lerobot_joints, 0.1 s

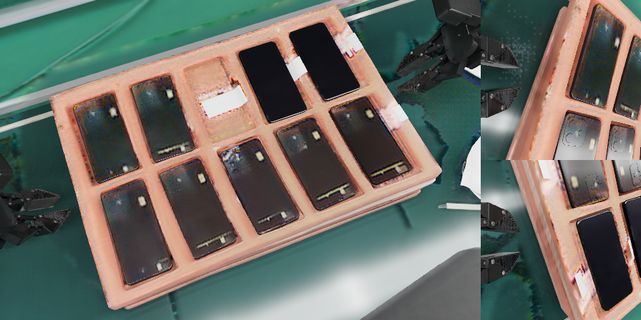R joints -7 -58 6 -81 -3 14 73, 441 -438 76, 20 45 -87, 91 -42 0, 30. L joints -28 42 -29 -85 -5 25 -71, 495 235 64, 14 -56 -82, -97 -25 1, 30. Camera 152 56 839, 34 -17 -93, -45 -89 0
{"right_j1.pos": -6.9, "right_j2.pos": -58.3, "right_j3.pos": 5.9, "right_j4.pos": -80.5, "right_j5.pos": -3.0, "right_j6.pos": 13.8, "right_j7.pos": 73.3, "right_grip.pos": 28, "left_j1.pos": -28.4, "left_j2.pos": 42.2, "left_j3.pos": -28.9, "left_j4.pos": -84.8, "left_j5.pos": -4.6, "left_j6.pos": 25.2, "left_j7.pos": -71.3, "left_grip.pos": 28}

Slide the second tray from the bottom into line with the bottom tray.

{"right_j1.pos": -5.3, "right_j2.pos": -62.8, "right_j3.pos": 1.3, "right_j4.pos": -82.5, "right_j5.pos": -5.9, "right_j6.pos": 15.1, "right_j7.pos": 77.2, "right_grip.pos": 67, "left_j1.pos": -29.8, "left_j2.pos": 46.2, "left_j3.pos": -26.0, "left_j4.pos": -89.7, "left_j5.pos": -2.7, "left_j6.pos": 29.0, "left_j7.pos": -75.4, "left_grip.pos": 67}
